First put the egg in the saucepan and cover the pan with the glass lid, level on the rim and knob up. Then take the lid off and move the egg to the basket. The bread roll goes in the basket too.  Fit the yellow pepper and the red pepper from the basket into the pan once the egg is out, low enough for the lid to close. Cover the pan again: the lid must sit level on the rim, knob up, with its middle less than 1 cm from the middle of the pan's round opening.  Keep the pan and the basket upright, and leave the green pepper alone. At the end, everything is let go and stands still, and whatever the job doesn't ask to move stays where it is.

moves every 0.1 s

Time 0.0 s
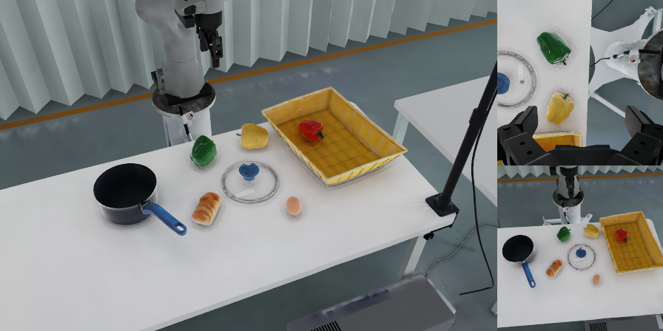C543 R471682551497600503460496591085e424598656

R506505492500496500500
R513511484500492500500
R525522468500486499500
R532527459500482499500
R536530453500480499500
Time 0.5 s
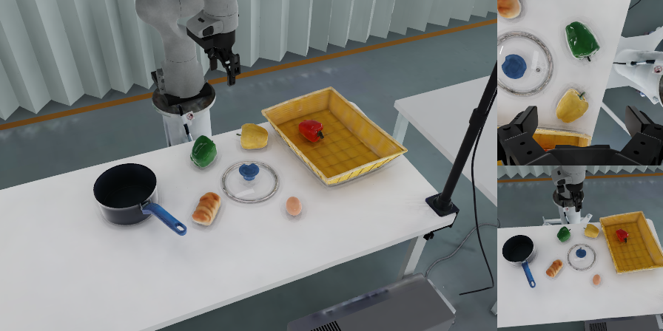C543 R481691538498600502439497579085e431593639

R536529453501479499500
R536529452500479499500
R536530452500479499500
R538530453500479499500
R538530453501479499500
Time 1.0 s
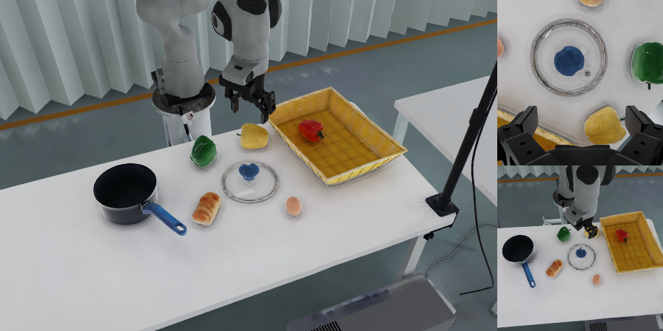C543 R501708514498600501412498548085e448594607

R537529452500478499500
R537530452500478499500
R538530453500479499500
R537530453500479499500
R535528455500480499500
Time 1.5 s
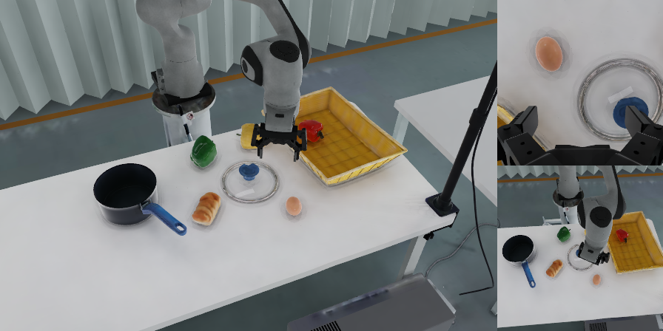C543 R518723492500600500401500513085e464607584

R532526458500482500500
R524518469501487500500
R516512479501491500500
R506503491500496500500
R502500498
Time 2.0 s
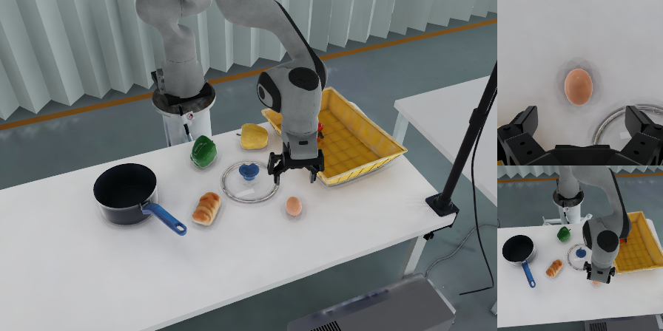C543 R529731478500600500400500491085e471622571

hold
hold
hold
hold
R501510500500498500486
R502519499500497500486
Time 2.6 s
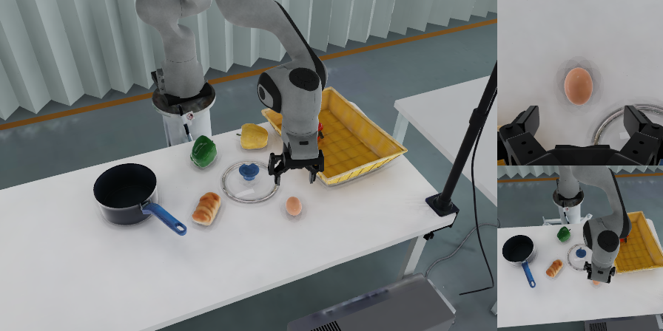C543 R529734478500600500401500490077e471623570

R503537498500496500488
R503546497500496500500
R502543497
R501533497
R501519498
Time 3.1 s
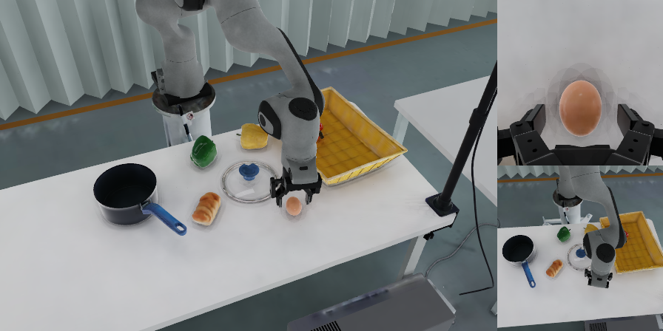C543 R530753478500600500401500486070e474632565

R501514499
R501507498500499500460
R500502498500500500460
R500500498500500500460
R500501500500500500460
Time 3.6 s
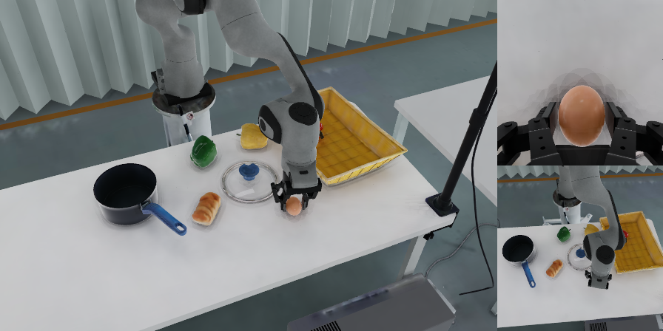C543 R530756477500600500401500486044e475634564

R500501500500500500460
R500501500500500500460
R500501500500500500460
R500501500500500500460
R497492500
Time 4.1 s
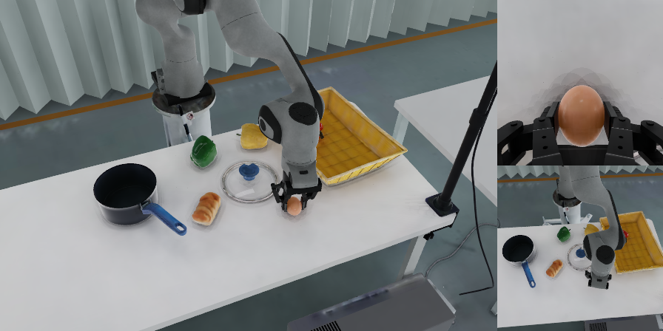C543 R530756477500600500401500486041e474632564

R495483500
R477472501
R462469503
R445473505
R441476505
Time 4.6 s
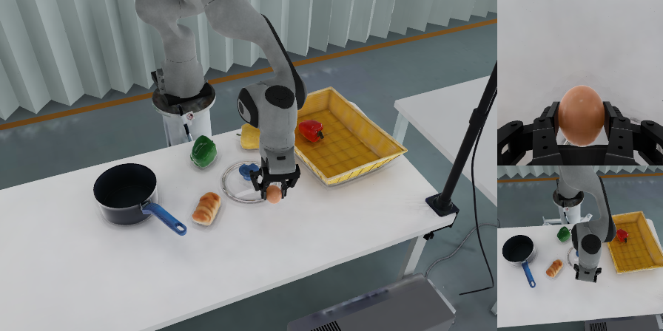C543 R512743478499600500401499486041e465621569

R440480506
R440481505
R440482505
R440482505
R440481505
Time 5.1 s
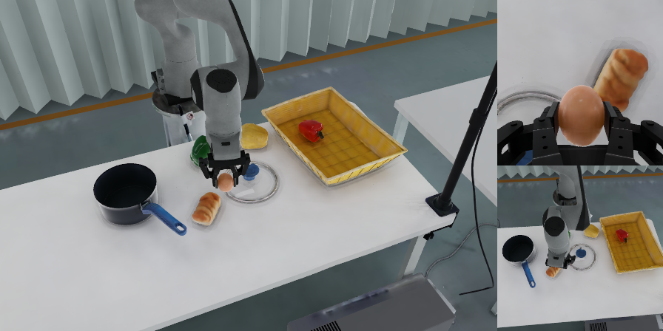C543 R479733480499600500401499486041e452609577

R441481504
R441483504
R440484505
R439488505
R438491505
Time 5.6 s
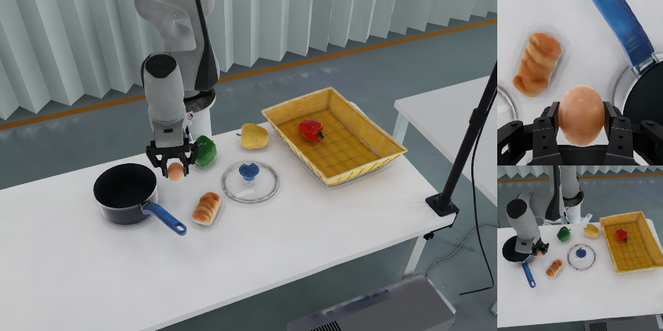C543 R446725482499600500401499486041e441603583

R438497504
R439500504
R444504504
R448507503
R464508501
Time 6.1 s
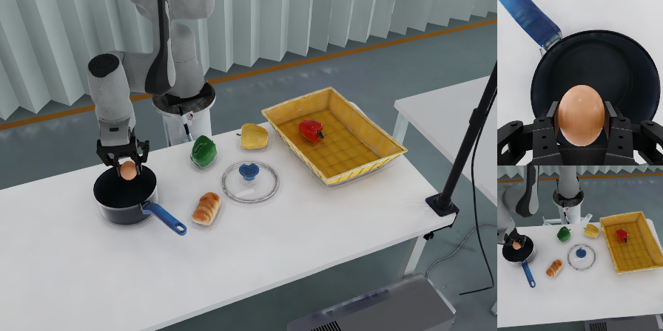C543 R415727484499600500401499486041e434602584

R476505499
R493500498
R499499499
hold
hold
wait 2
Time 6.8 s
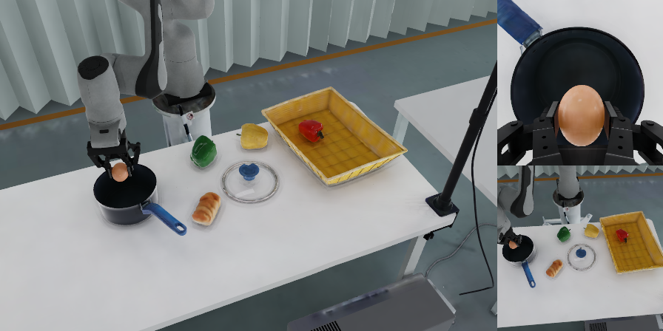C543 R411728484500600500401500486041e432604582

R501511500
R502523500
R502544499
R503554498
R501546498
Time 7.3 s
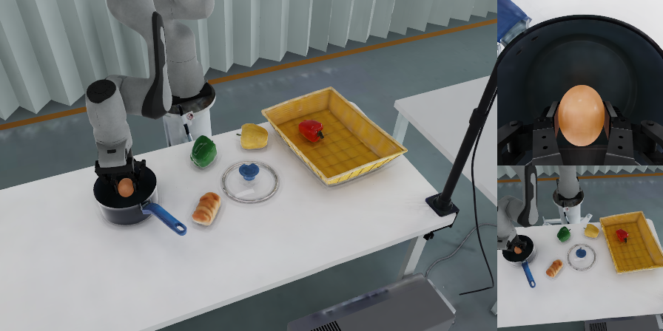C543 R412747484500600500401500486041e432610574

R500532498
R499515498
R500511499
R500506498500500500517
R500502498500500500517
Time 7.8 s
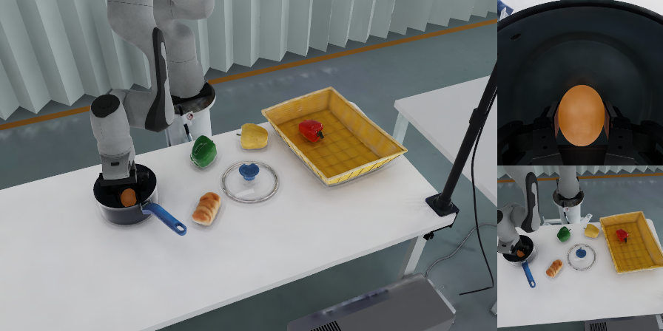C543 R412755484500600500401500486043e431614569

R500499498500500500517
R500500500500500500512
hold
hold
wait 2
R500489500
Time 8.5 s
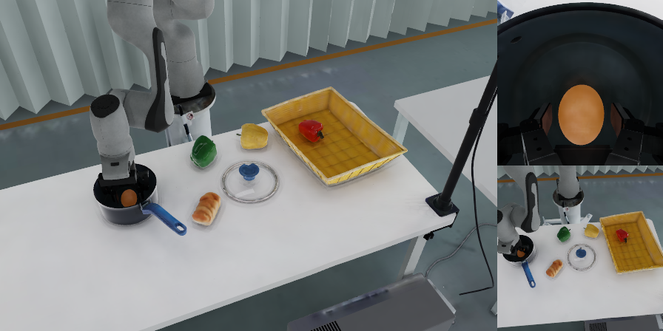C543 R412755484500600500401500486058e431614568

R500477500
R506457503500500500527
R512447506500500500527
R531451511500500500524
R546461514501500500514
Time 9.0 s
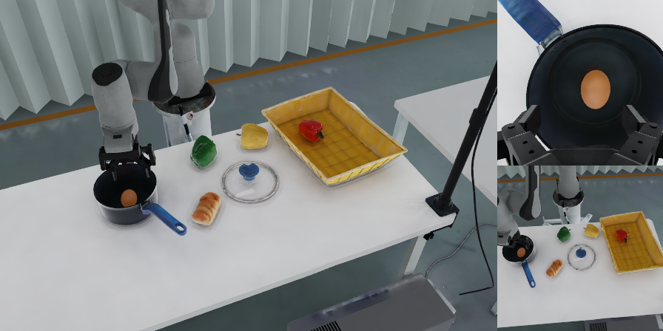C543 R421732486500600499401500485082e434604582

R559480517501500500505
R562490518
R563500519
R564502518
R563502517
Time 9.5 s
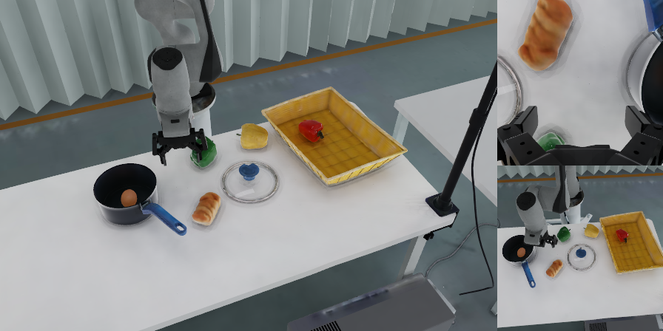C543 R455729495500600500401500485085e442599591

R562501517
R563501517
R564502518
R560502516
R555503514
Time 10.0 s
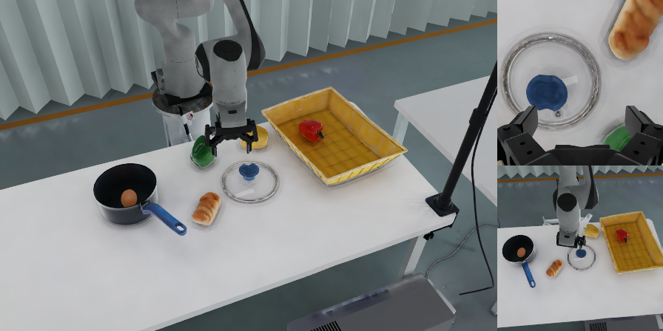C543 R489729504500600500401500485085e450599593

R539502508
R526501506
R509500502
hold
hold
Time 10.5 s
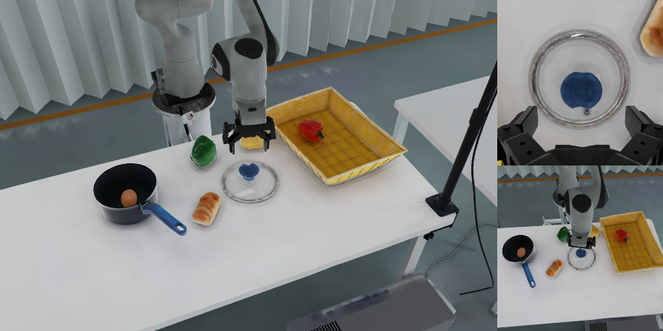C543 R499730507500600500401500485085e453600591

hold
R499513499
R500527499
R501541498
R501545499
R500532499
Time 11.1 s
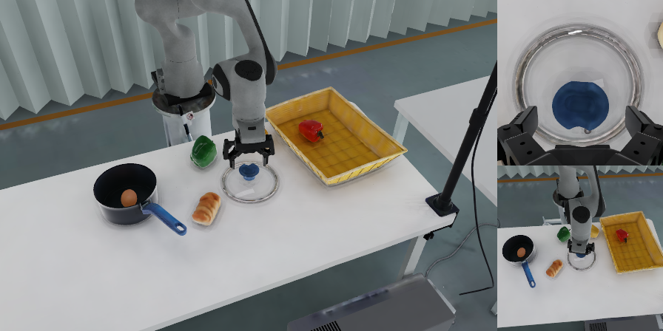C543 R498746507500600500401500485085e456605583

R501521499
R501506498500500500460
R501501499500500500460
R500499499500500500460
R500500501500500500460
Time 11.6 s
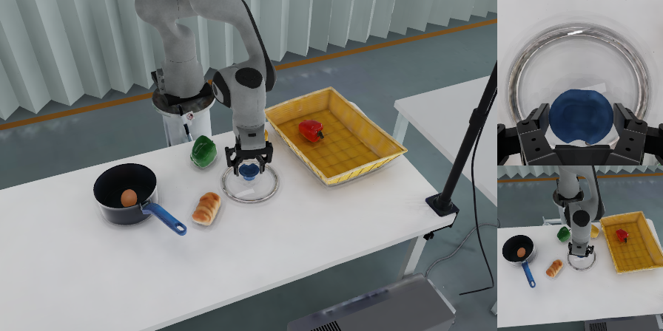C543 R499750506500600500401500485062e457608580

R500500501500500500460
R500500501500500500460
R500500501500500500460
R500500501500500500460
R499491501
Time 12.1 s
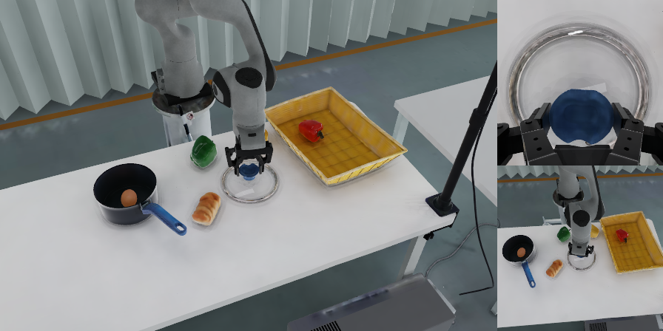C543 R498750506500600500401500485058e456607581

R499481500
R487464495500497500490
R476455492500495500490
R458458487500492500490
R450465485500489500490
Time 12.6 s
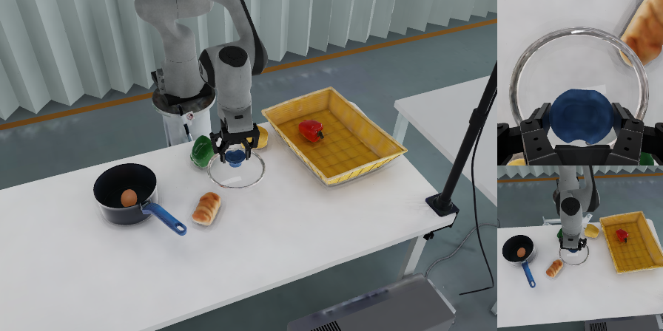C543 R486732502499600500403499476058e450600590

R444473483501488499490
R443476482501488499490
R443477481500488499490
R444477481500488500490
R443480481500488500490
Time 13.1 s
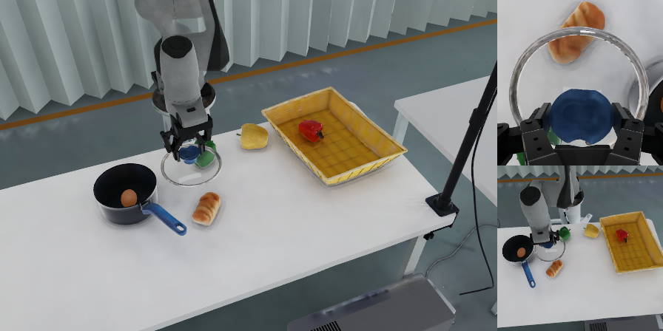C543 R455720493500600500411500454058e441597594

R441482480500488500490
R441489479500487499490
R440495479501487499490
R444501480501488500490
R448505481500489500490
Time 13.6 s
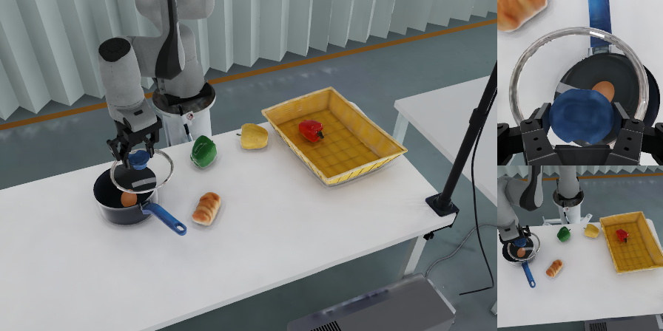C543 R423717483500600501424500435058e435600589

R464505486500492500490
R476504490500495499490
R493500495
R499498497
R500497499
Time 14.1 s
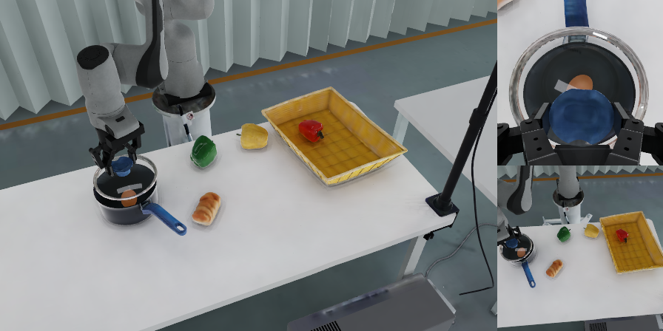C543 R415719480500600501428501430058e432602585

R500498499
R499498499
R499498499
R499498499
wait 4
R496507504498500499490
R493514508496500497490
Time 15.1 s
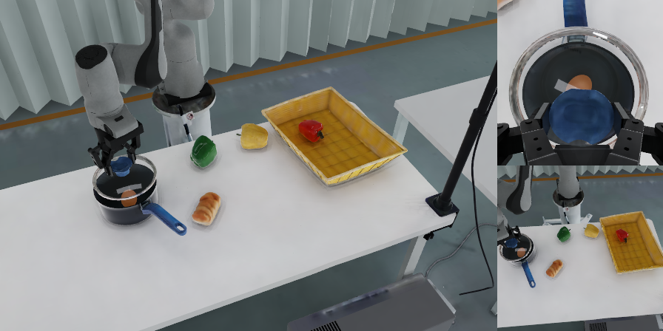C543 R414719480501600500428501430058e432602585

R492520509496500497490
R494521507497500497490
R499515501
R500512499
R499505500
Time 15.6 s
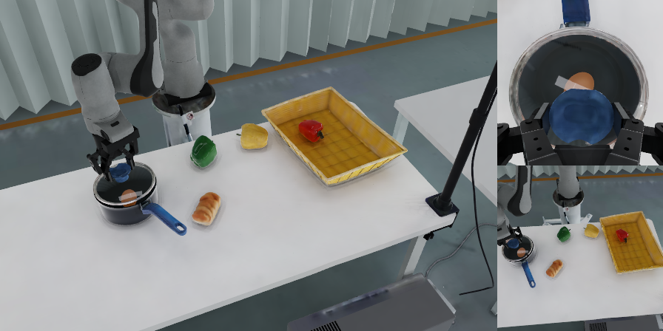C543 R411728483505600496428501430058e430603584

R498502502
R497502502500500501490
R499503501502500503490
R501505499503500504490
R501506498504500505490
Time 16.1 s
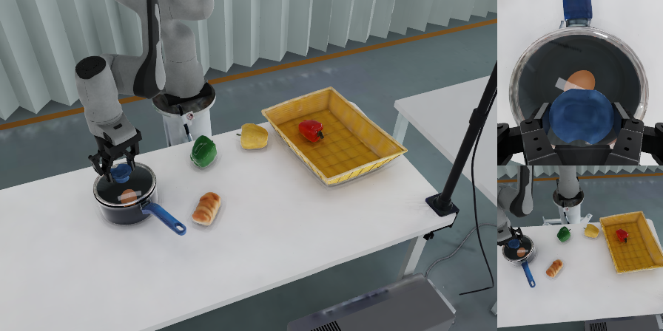C543 R411729484502600498429500430058e430603583

R499504498502500503527
R499501499501500501527
R499502500500500500527
R499502500500500500521
R500502500500500500511
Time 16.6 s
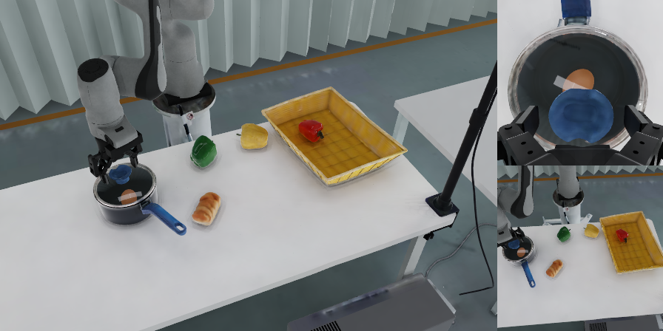C543 R411730484500600500429500430084e431604582

hold
hold
hold
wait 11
R500500500500500500460
R500500500500500500460
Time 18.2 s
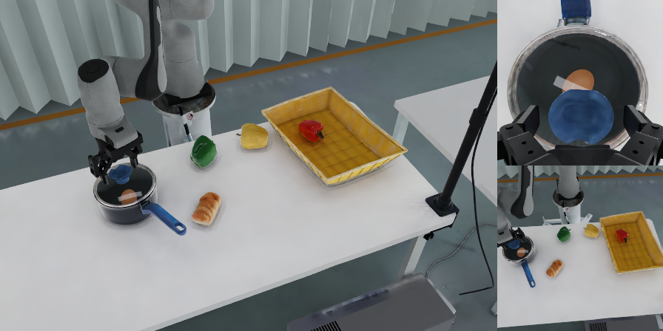C543 R411730484500600500429500430077e431604582

R500500500500500500460
R500500500500500500460
R500500500500500500460
R500500500500500500460
R500500500500500500460
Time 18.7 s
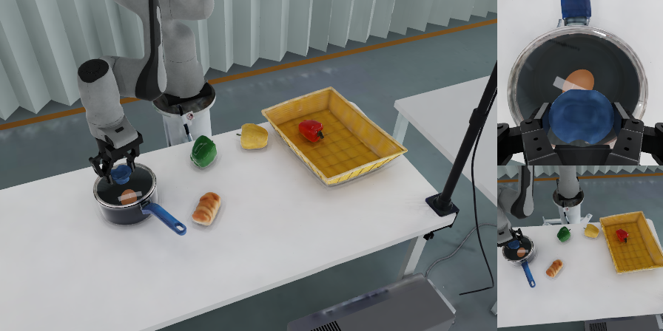C543 R411730483500600500429500430058e431604582

R500500500500500500460
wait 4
R499500500
R498500501
R498500501
R498499501
R499499501500500500527
R499499501500500500527
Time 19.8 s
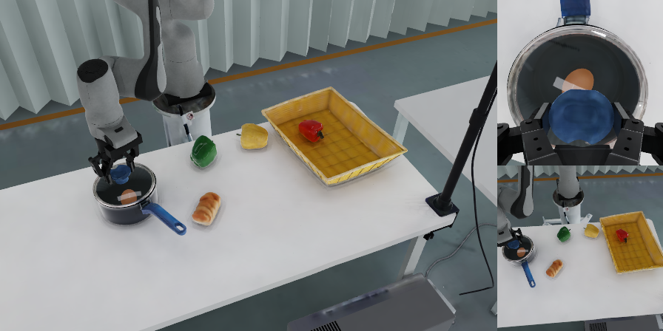C543 R411730484500600500429500430061e431604582

R499499501500500500527
R499499500500500500521
R500499500500500500511
hold
hold
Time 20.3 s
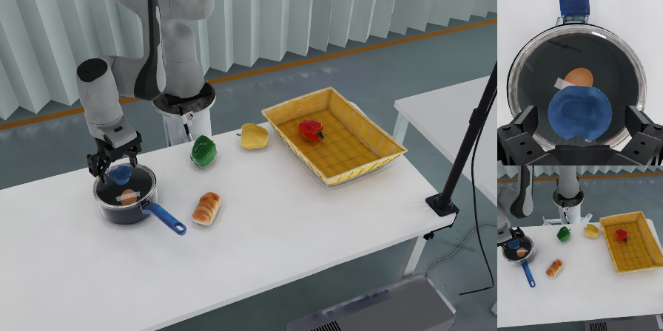C543 R411730484500600500429500430085e431604582

hold
R500488500
R500476500
R500469500
R500473500
R500489500
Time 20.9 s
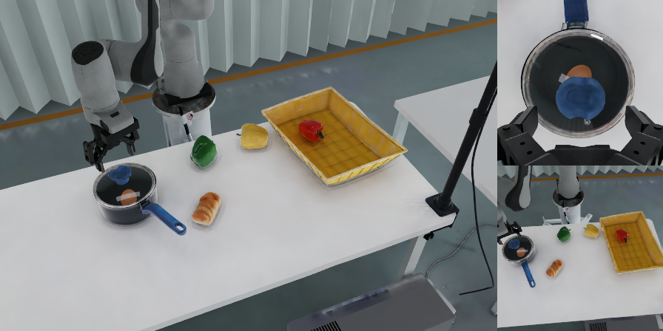C543 R411718484500600500429500430085e431601587

hold
R499503500
hold
hold
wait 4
R501508499
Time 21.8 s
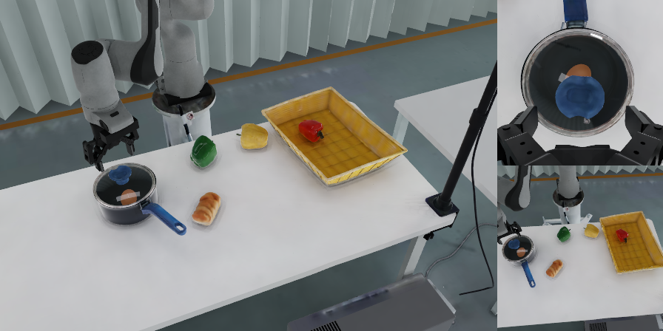C543 R410719484500600500429500430085e431601587

R502516499
R502524499
R501524500
R500517500
R501512500
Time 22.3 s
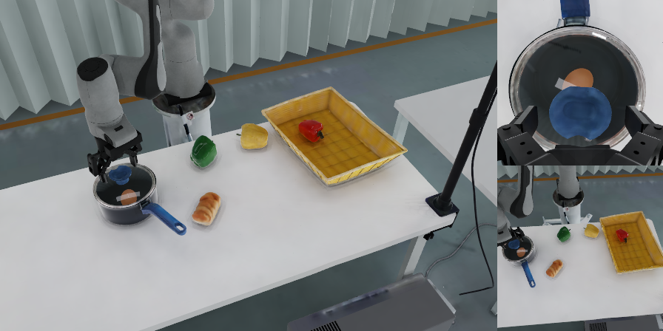C543 R411729483500600500429500430085e431604582

R501505500500500500460
R501502500500500500460
R500499500500500500460
R500499500500500500460
R500500501500500500460
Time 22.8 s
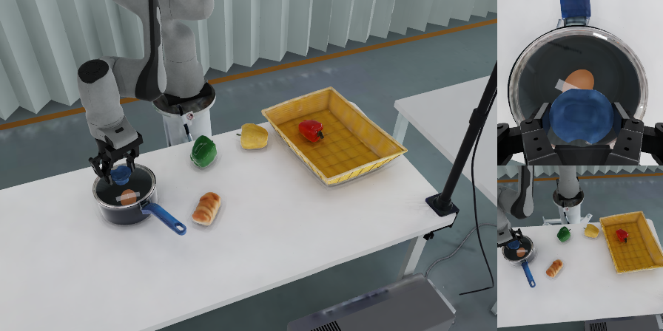C543 R411730483500600500429500430058e431604581

R500500501500500500460
R500500501500500500460
R500500501500500500460
R500490501
R500480500
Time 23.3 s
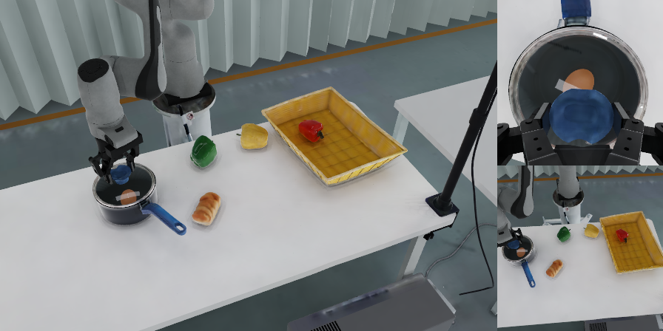C543 R411728484500600500429500430058e431603583

R510464502
R519457504
R540469510
R552485515
R562505517
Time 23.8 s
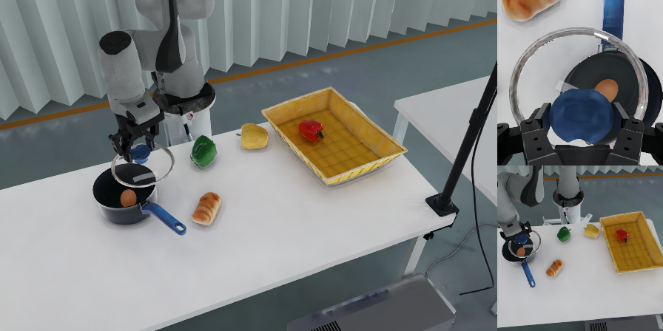C543 R430715488500600501429501430058e436598593

R562511515
R561515515
R561515515
R562515515
R561515514
